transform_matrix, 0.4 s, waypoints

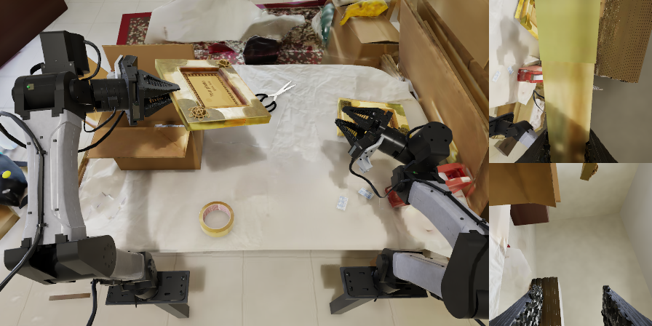R 313 -190 306, 57 81 10, 2 -14 99, 42. L 280 186 429, 36 -88 -31, 22 -24 95, 19. Camera -162 49 844, 55 0 -84, -2 -100 -1
right matrix: -0.819 0.023 0.573 0.313 0.565 -0.139 0.813 -0.190 0.098 0.990 0.101 0.306; gripper: 0.042
left matrix: 0.907 0.216 0.362 0.280 0.409 -0.242 -0.880 0.186 -0.103 0.946 -0.307 0.429; gripper: 0.019

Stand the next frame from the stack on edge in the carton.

right matrix: -0.330 0.137 0.934 0.365 0.938 -0.063 0.341 -0.280 0.106 0.989 -0.108 0.210
left matrix: 0.662 0.427 0.616 0.300 0.729 -0.178 -0.661 0.260 -0.172 0.886 -0.430 0.441; gripper: 0.000
